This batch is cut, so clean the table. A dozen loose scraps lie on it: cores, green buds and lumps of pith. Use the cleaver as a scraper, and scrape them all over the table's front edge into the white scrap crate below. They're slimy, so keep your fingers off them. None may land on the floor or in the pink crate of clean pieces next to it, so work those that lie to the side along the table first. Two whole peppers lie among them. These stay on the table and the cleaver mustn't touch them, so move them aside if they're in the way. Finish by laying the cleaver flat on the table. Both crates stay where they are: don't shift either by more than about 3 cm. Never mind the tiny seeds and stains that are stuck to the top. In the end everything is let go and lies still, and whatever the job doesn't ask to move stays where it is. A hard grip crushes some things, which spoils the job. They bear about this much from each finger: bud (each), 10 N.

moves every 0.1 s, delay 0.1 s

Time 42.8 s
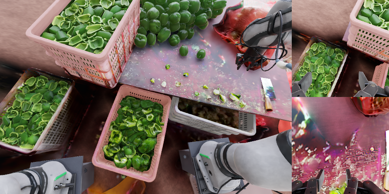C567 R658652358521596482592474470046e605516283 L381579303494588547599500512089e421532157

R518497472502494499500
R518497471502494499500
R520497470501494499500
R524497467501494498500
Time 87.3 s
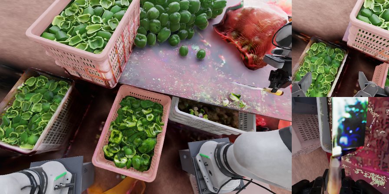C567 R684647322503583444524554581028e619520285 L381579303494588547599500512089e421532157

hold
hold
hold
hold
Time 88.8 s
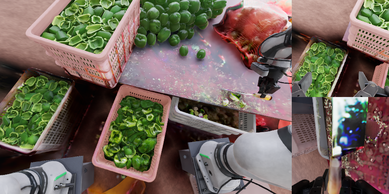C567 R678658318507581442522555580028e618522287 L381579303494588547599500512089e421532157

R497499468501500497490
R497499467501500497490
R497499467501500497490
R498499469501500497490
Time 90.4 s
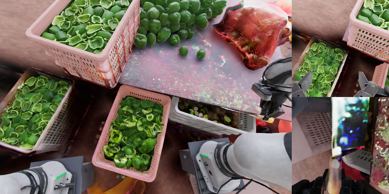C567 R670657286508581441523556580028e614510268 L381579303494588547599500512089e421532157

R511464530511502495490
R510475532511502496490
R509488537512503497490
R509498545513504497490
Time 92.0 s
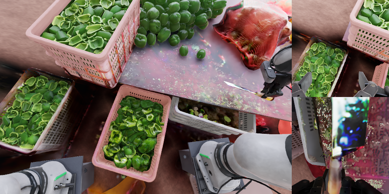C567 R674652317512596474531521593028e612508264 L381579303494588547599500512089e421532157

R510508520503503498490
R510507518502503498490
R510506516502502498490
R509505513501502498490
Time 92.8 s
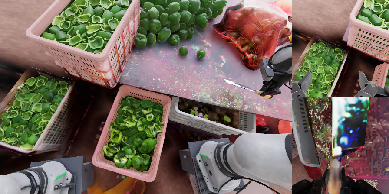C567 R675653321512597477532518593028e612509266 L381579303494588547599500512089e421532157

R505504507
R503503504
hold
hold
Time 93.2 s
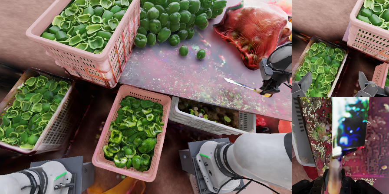C567 R676654323513596477534518593028e613510269 L381579303494588547599500512089e421532157

R499498498
R499497498
R499497498
R499497498
R499497498
R499497498
R499498498
R499498498
R498499497
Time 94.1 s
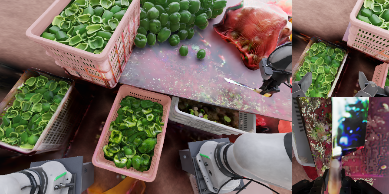C567 R677654324513596477534517593028e613510269 L381579303494588547599500512089e421532157

R498499497
R498500497
R498500497
R499500498
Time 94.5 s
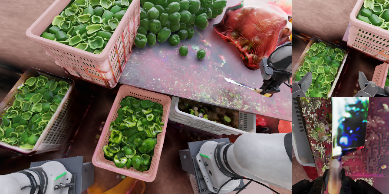C567 R676654324513596477534517593028e613510269 L381579303494588547599500512089e421532157

hold
hold
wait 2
R500504498505500498490
R499509495511500495490
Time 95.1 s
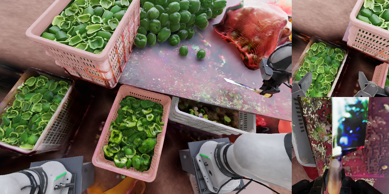C567 R676654323513597477534517593028e613510268 L381579303494588547599500512089e421532157

R498514493517500492490
R496517489521500491490
R493518488523500491490
R492518489524501491490
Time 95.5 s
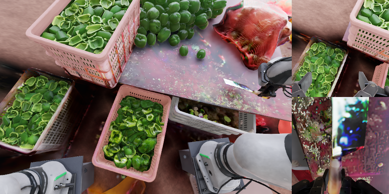C567 R677658322521598493534500594028e613509266 L381579303494588547599500512089e421532157

R492519492523501492490
R493520495521501493490
R495521500517501494490e458546601
R501522502512500494490e458551604
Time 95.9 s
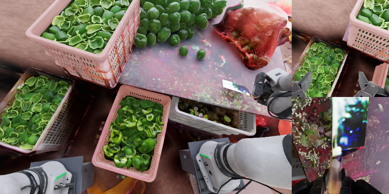C567 R674662318527595515534476591028e613511269 L381579303494588547599500512089e421532157

R509520503507499493490e462550592
R516518503503499492490
R517516502501499493490
R516510501501499495490e496523529
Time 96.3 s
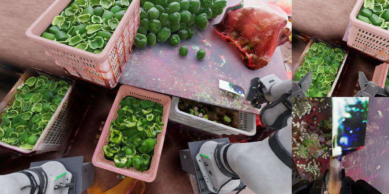C567 R671668319530593524534467588028e605520288 L381579303494588547599500512089e421532157

R514508502500499496490e502515517
R512508504500499497490
R510507504
R510506503501498498519
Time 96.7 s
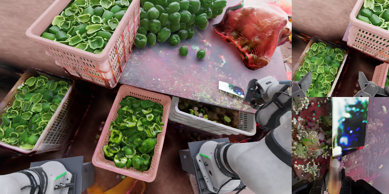C567 R672670318532592523534466588028e604524294 L381579303494588547599500512089e421532157

R510504503501498498520e508507506
R510503503500498498519e508506505
R509504501500498498512
R507504501
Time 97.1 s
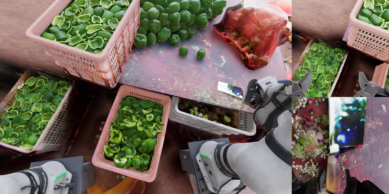C567 R673670319533591524534465587045e605525295 L381579303494588547599500512089e421532157

R506504501
R505504500
R504504501
R502503501
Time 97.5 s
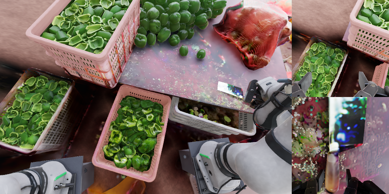C567 R674671319533591525532464588047e606525295 L381579303494588547599500512089e421532157

R501501501
hold
hold
hold
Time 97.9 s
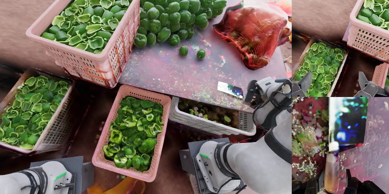C567 R675672319533591524531465588047e605526296 L381579303494588547599500512089e421532157

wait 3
R498482499
R498465499
R495445497
R488432495e496427375
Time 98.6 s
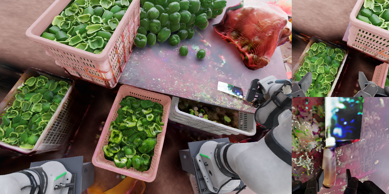C567 R678667320536590524531464588047e604523292 L381579303494588547599500512089e421532157

R480433494500500505500
R472453492500499508500e510449377
R470473491500499509500e515465398
R472481490498498510500e515476411
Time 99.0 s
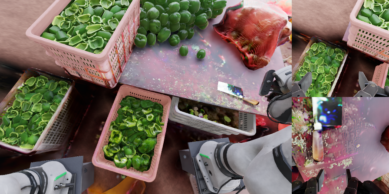C567 R680648320541588525530461587047e598509271 L381579303494588547599500512089e421532157

R477491491498499509500e516484432
R482497492498500508500e515490449
R485502493497500507500e514493463
R488505494497500506500e512496475
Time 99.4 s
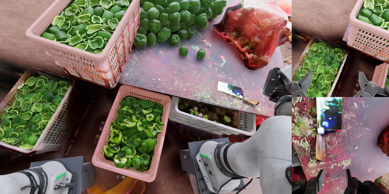C567 R676643319537589527530461587047e599505256 L381579303494588547599500512089e421532157

R491506496497500505500
R494505497498500504500
R497504498e503500500
R500502498e501500503
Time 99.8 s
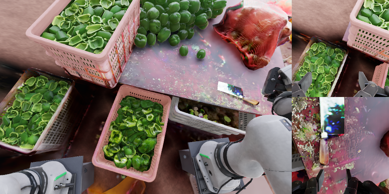C567 R673644319533591525533464587047e601504250 L381579303494588547599500512089e421532157

R501501497
hold
Re501501504
Re501501504
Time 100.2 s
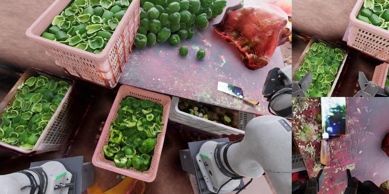C567 R673644318533591525533465588047e601504250 L381579303494588547599500512089e421532157

Re501501504
Re501501504
Re501501504
Re501501504
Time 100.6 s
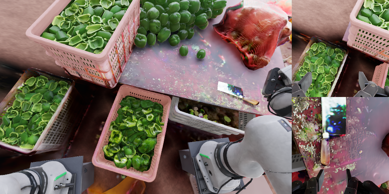C567 R673644318533591525532465588047e601504250 L381579303494588547599500512089e421532157

Re501501504
Re501501504
Re501501504
Re501501504
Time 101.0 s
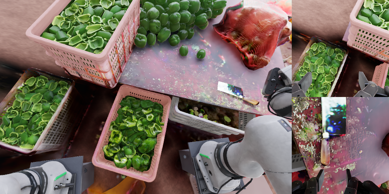C567 R674644318533591524532465588047e601504250 L381579303494588547599500512089e421532157

Re501501504
Re501501504
Re501501504
Re501501504
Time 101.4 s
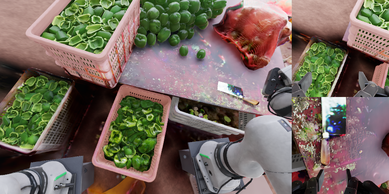C567 R674644318533591524532465588047e601504249 L381579303494588547599500512089e421532157

Re501501504
Re502501504
Re502501504
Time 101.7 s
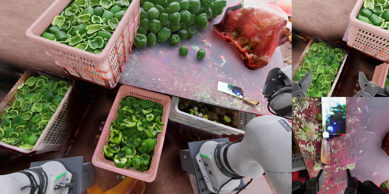C567 R674644318533591524532465588047e601504249 L381579303494588547599500512089e421532157

done
